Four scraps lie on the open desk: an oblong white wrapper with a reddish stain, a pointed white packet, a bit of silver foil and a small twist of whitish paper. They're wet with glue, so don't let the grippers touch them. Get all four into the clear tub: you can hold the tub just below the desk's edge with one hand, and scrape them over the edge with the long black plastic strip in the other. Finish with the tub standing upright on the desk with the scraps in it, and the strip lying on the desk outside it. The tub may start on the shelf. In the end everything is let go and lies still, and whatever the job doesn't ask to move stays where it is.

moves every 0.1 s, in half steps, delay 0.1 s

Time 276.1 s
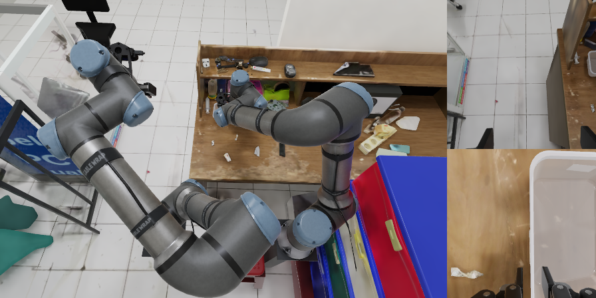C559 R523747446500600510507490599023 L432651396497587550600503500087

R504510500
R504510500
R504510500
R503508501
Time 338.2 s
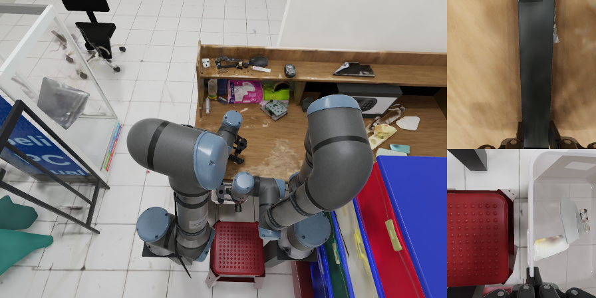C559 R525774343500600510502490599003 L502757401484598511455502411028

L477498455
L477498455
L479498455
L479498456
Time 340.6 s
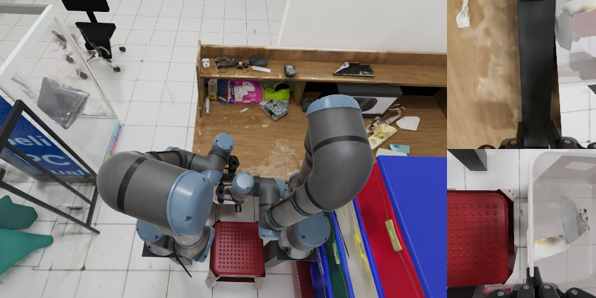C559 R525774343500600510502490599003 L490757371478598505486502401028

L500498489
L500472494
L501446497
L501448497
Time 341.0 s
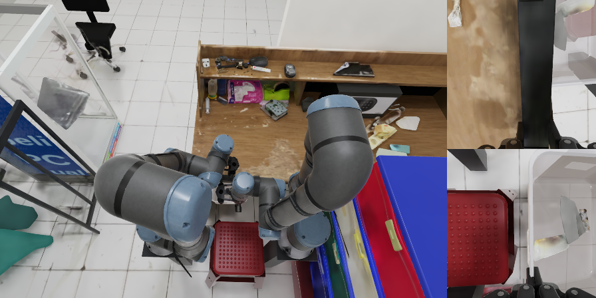C559 R525774343500600510502490599003 L490755369478597505486502401028

L501458502
L501474502
L501486502
L501492502
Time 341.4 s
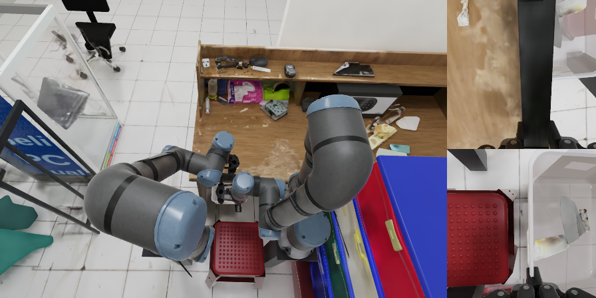C559 R525774343500600510502490599003 L490751369478598505486502401028

L501494504
L501496504
hold
hold
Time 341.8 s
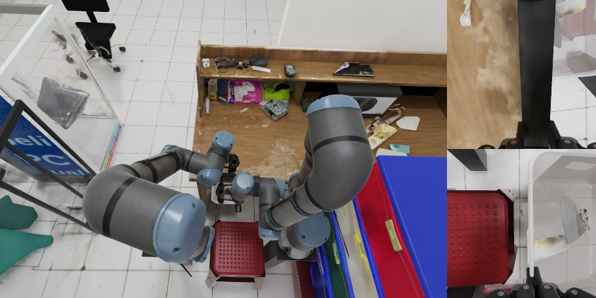C559 R525774343500600510502490599003 L490750369478598505486502401028

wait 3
L511502530501504502490
L540506600499512503490
L567520667497520503490
L573528684495522504490
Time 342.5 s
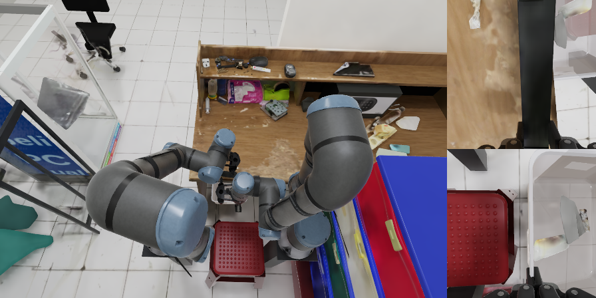C559 R525774343500600510502490599003 L492750376478597505483502401028

L560526648497518503490
L541522598496512501490
L522514554498506501490
L512508526
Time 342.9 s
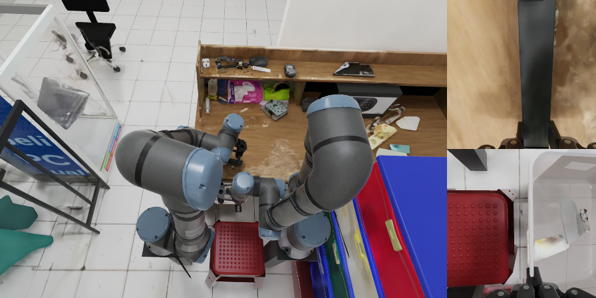C559 R525774343500600510502490599003 L499753393477597505476500403028

L504504511
L504502505
hold
hold
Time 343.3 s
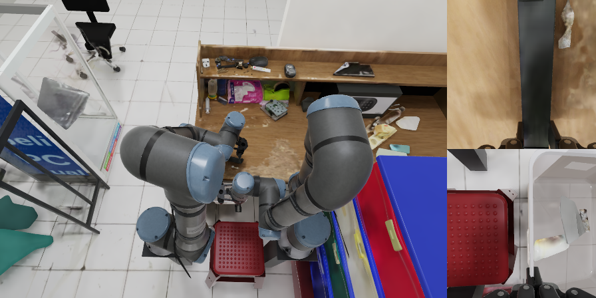C559 R525774343500600510502490599003 L500753395477597505476500403028

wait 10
L498504501
L498506501
L498508501
L498510501
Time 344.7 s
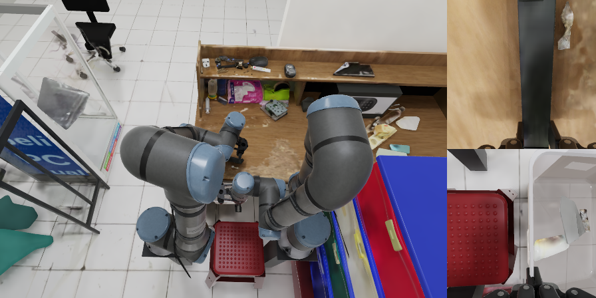C559 R525774343500600510502490599003 L500754395478597505476500403028

L500512500
L500512500
L500512500
L500512500
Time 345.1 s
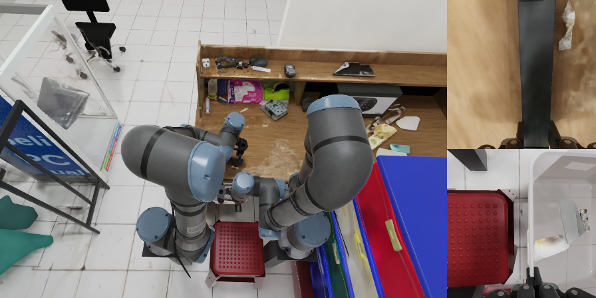C559 R525774343500600510502490599003 L500755395478597505476500403028

L500510500
L500510500
L500508500
L500510500
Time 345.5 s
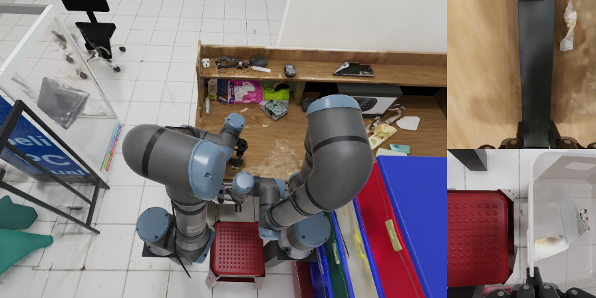C559 R525774343500600510502490599003 L500756395478597505476500403028

L500508500
L500506500500500500514
L500504500500500500510
L500504500500500500510
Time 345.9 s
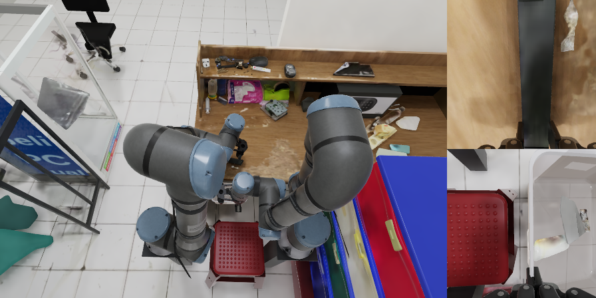C559 R525774343500600510502490599003 L500756395478597505476500403027

L500502500500500500510
L500502500500500500505
hold
hold
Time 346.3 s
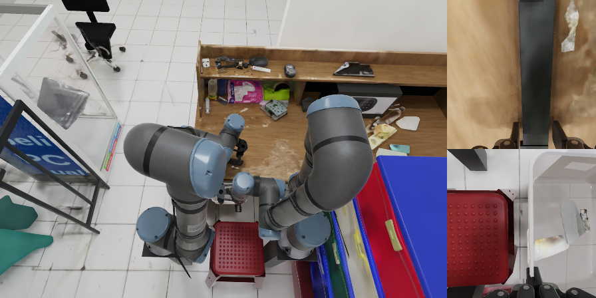C559 R525774343500600510502490599003 L500757395478597505476500403037

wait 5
L500500500497500486500
L502498499494500472500
L503498501491500459500
L504498500487500449500
L505500502488500451500
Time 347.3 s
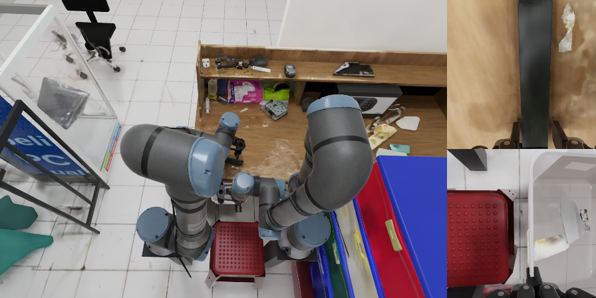C559 R525774343500600510502490599003 L500757394489599502476500403037

L505500502489500453500
L505500502494500466500
L503500501496500478500
L503500501498500488500
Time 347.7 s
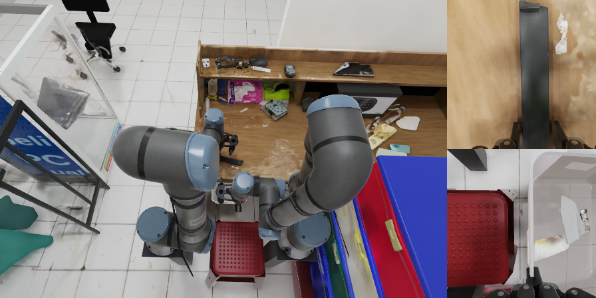C559 R525774343500600510502490599003 L501757394507600498476499403037

L501498502500500494500
hold
hold
hold
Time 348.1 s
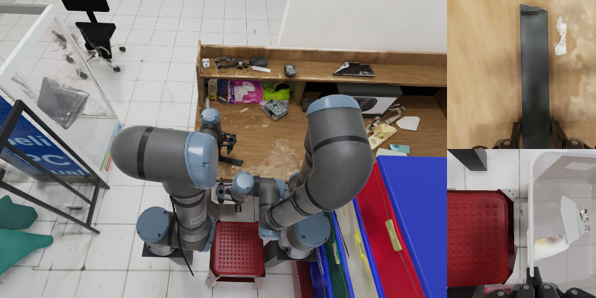C559 R525774343500600510502490599003 L501757394509600497476500403037

hold
hold
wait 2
L500500500500500500462
L499502498500500500462
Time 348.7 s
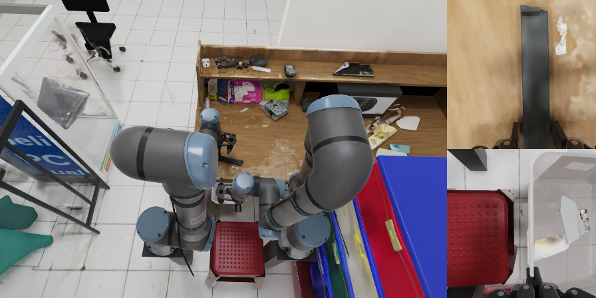C559 R525774343500600510502490599003 L501757395510599498476500403037

L499502498500500500462
hold
L500500500500500500472
L500500500500500500472
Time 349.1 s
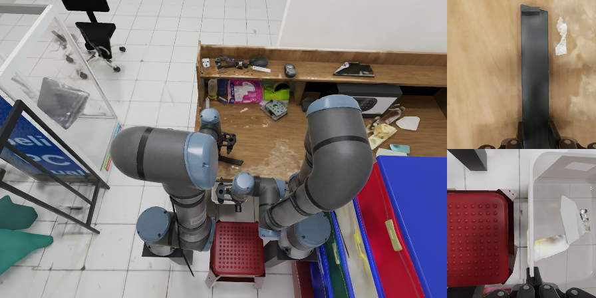C559 R525774343500600510502490599003 L501757395510599498476500403027

L500500500500500500472
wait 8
L499500498503500501490
L499498498506500504490
L498498494506500504490
L496498491506500504490
L495498481505500507490
L493500471503500507490
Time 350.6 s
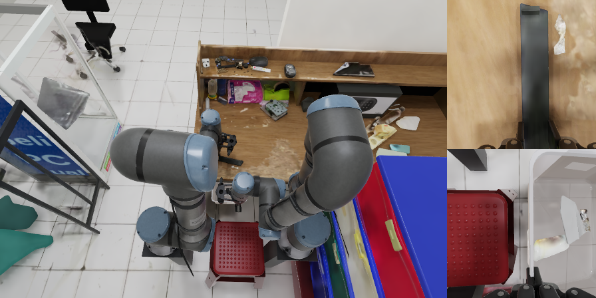C559 R525774343500600510502490599003 L500757394508600500476502403027

L490500463503500507490
L488500457501500508490
L487500454502500510490
L491500465503500507490
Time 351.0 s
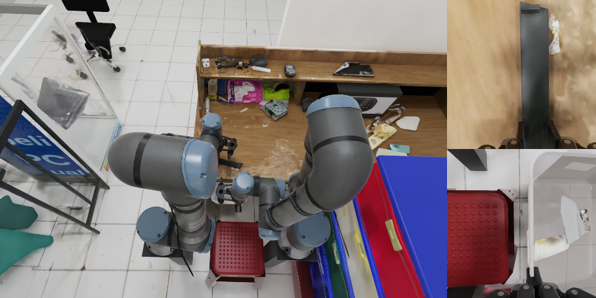C559 R525774343500600510502490599003 L499757389505600501476502403027

L490500463503500507490
L490500463503500507490
L489500459503500507490
L490500457501500508490
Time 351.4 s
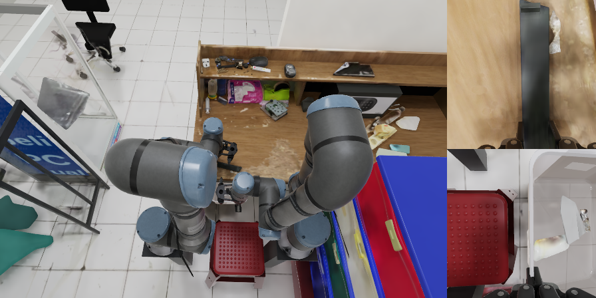C559 R525774343500600510502490599003 L498757385501600502476503403027

L490500455501500508490
L491500465500500506490
L492500467500500506490
L493500469502500506490
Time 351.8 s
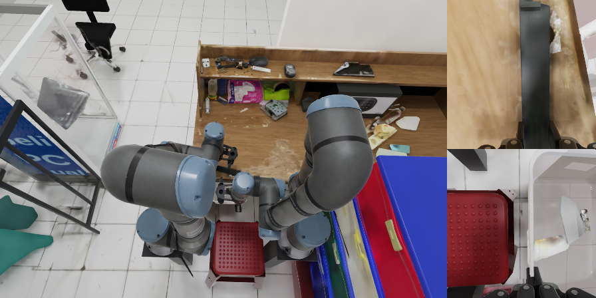C559 R525774343500600510502490599003 L497757380498600503476502403027

L493500469502500506490
L493500469502500506490
L492500473502500506490
L493500475
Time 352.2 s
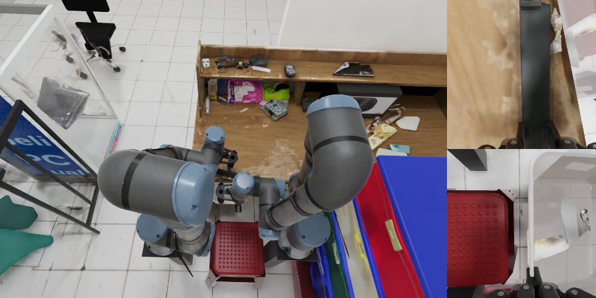C559 R525774343500600510502490599003 L496757376496600504476503403027

L493500477502500506490
L494500479
L495500481
L496500482
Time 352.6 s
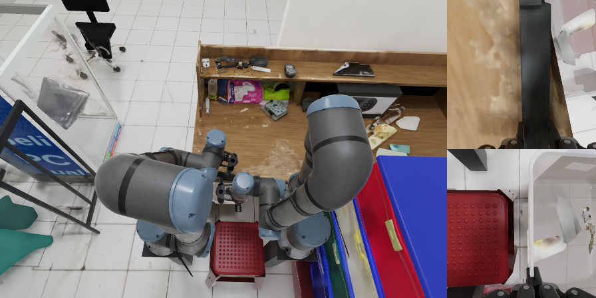C559 R525774343500600510502490599003 L495757373494600504476503403027

L496500484499500503490
L497500486
L498500490
L499500492
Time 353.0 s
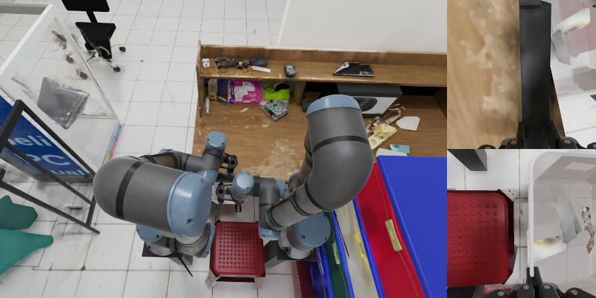C559 R525774343500600510502490599003 L494757372493600504476503403027

L500498496
L499486498
L500474500
L500476500
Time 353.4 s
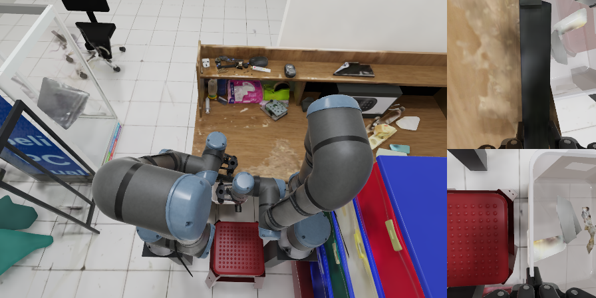C559 R525774343500600510502490599003 L494756371493600504476502403027

L501480502
L501488502
L501492502
L501496502
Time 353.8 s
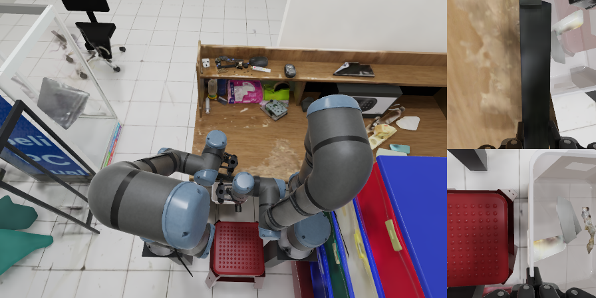C559 R525774343500600510502490599003 L494754371493600504476502403027

hold
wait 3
R500502487 L494502507
R500502477 L488502513
R499502464 L482502520
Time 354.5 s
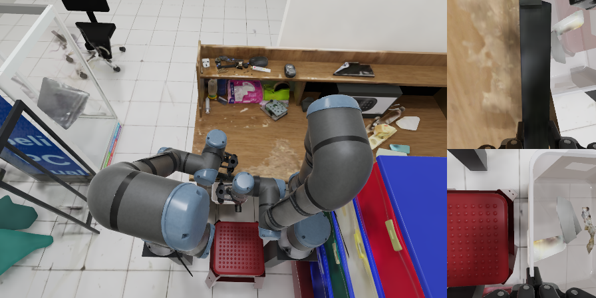C559 R524774343500600510502490599003 L494754371493600504476502403027

R499500458 L477502524
R498500454 L474504527
R499500451 L472504528
R500500455 L475504524
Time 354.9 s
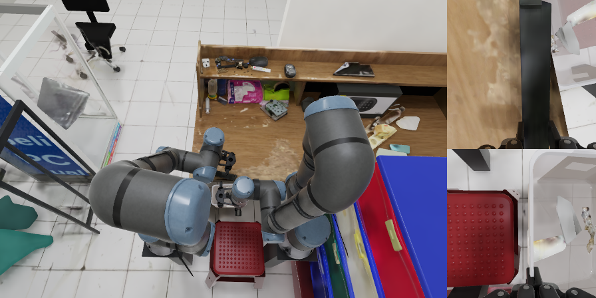C559 R524775337500600510502490599003 L491754374493600504476502403027

R500488466 L474504527
R500476478 L472504528
R502466489 L471504530
R502458495 L469504531
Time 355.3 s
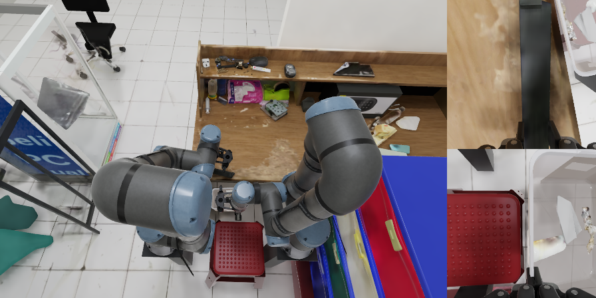C559 R524773334500599510502490599003 L488754377493600504476502403027

R501454497 L467504532
R499456498 L470504528
R499456498 L478504521
R499454498 L486504514
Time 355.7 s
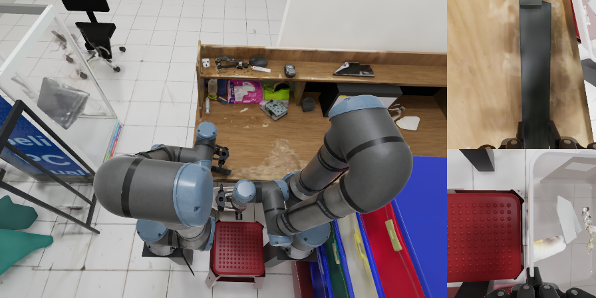C559 R525768333500599510502490599003 L484754381493600504476502403027

R500452500 L494506507
R500452500 L497506503
R500450500 L499508503
R502450499 L500508500
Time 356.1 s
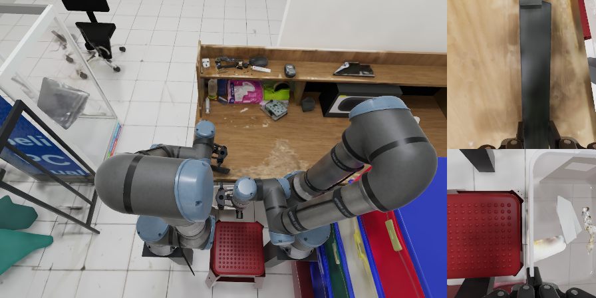C559 R525762333500599510502490599003 L483755382493600504476502403027

R502450499 L500508500
R502460499 L499506498
R500460500 L499506498
R500460500 L499506498
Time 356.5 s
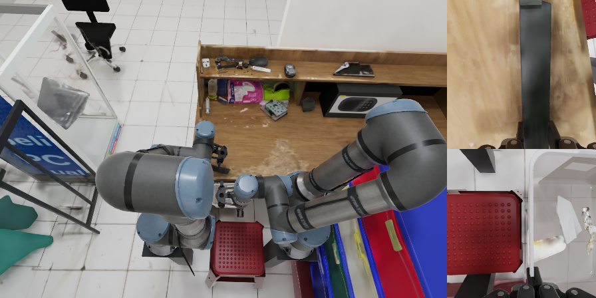C559 R525757333500599510502490599003 L483755382493600504476502403027

R500456500 L499506498
R500454500 L501506497
R500454500 L501506497
R500454500 L499504498
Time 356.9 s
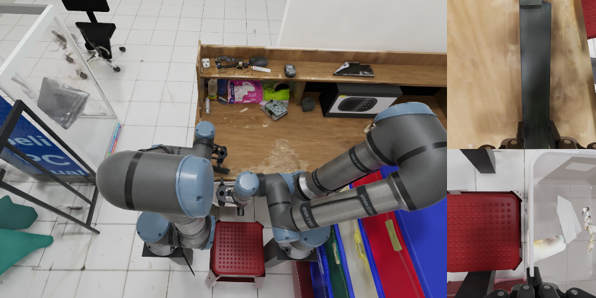C559 R525752333500599510502490599003 L483756382493600504476502403027

R500458500
R500460500 L500502500
R500470500
R500472500
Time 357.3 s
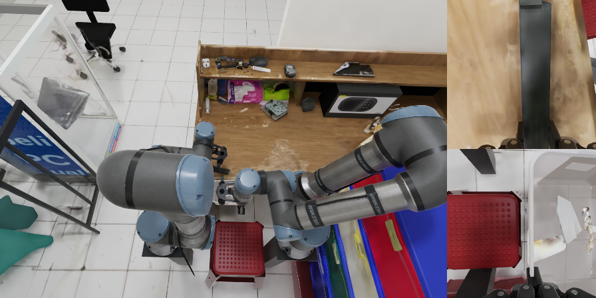C559 R525747333500599510502490599003 L483757382493600504476502403027

R500474500
R500476500
R500476500
R500478500
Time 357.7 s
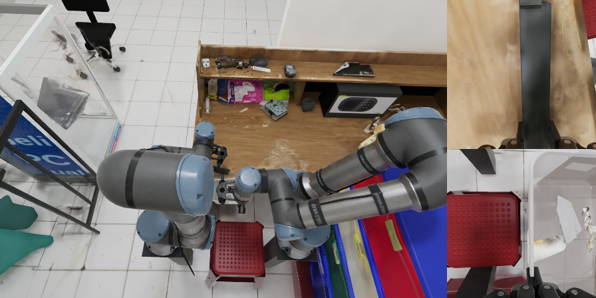C559 R525744333500599510502490599003 L483757382493600504476502403027

R499480498
R499480498
R499482498
R499484498
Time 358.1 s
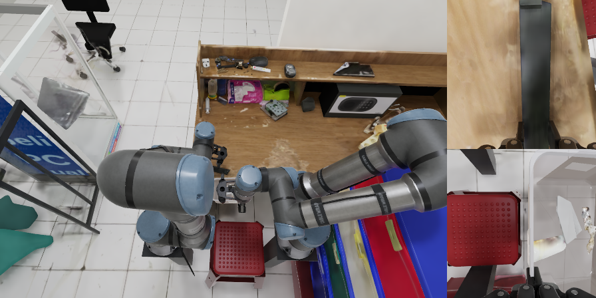C559 R525742333500599510502490599003 L483757382493600504476502403027

R500486500
R500488500
R500488500
R500488500
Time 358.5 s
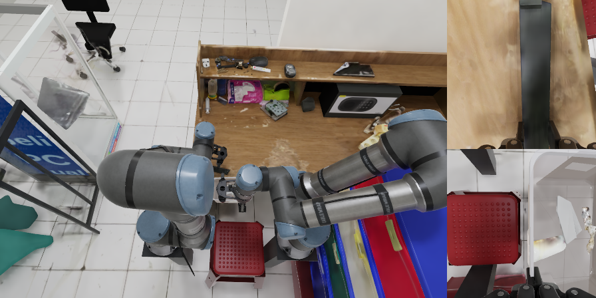C559 R526740333500599510502490599003 L483757382493600504476502403027

R500490500
R498490501
R498490501
R498490501
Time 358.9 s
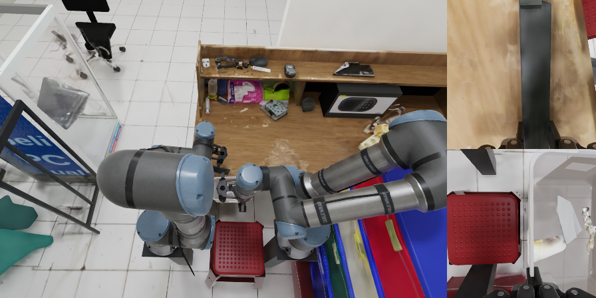C559 R526739333500599510502490599003 L483757382493600504476502403027

R500490500
R500490500
R500490500
R500490500
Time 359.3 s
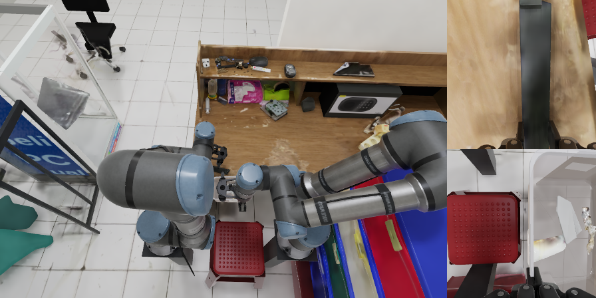C559 R526738333500599510502490599003 L483757382493600504476502403027

R500492500
R500494500
R500496500
hold
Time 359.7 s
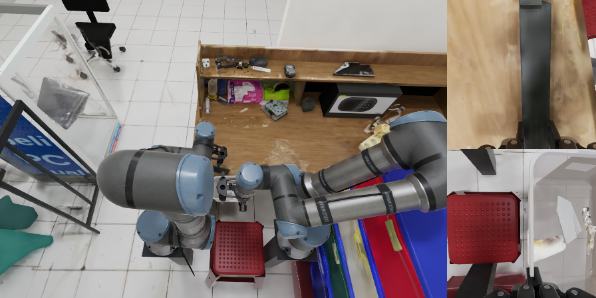C559 R526737333500599510502490599003 L483757382493600504476502403027

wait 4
R500500504
R503502518
R509504541
R517506568
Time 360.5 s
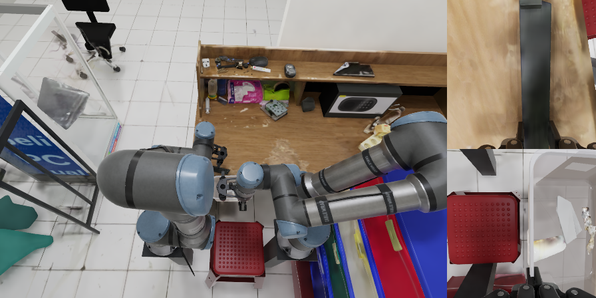C559 R526737334500600510502490599003 L483757382493600504476502403027

R529508596
R545510620
R561512640
R580514652503500501498
